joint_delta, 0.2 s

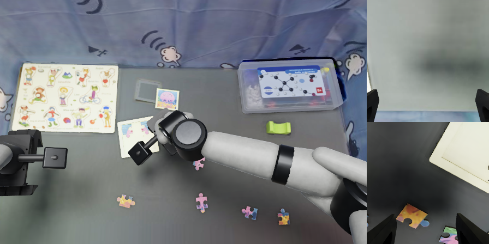R joints -52 25 -77 -101 -30 30 -73, 388 23 52, -1 0 -100, 76 65 -1, 53. L joints -62 91 -80 -124 -2 25 -55, 302 331 138, 0 0 -100, -100 -4 0, 89. Camera 230 -6 743, 29 -1 -96, 1 -100 1

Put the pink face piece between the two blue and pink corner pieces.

R489535488478493445519501
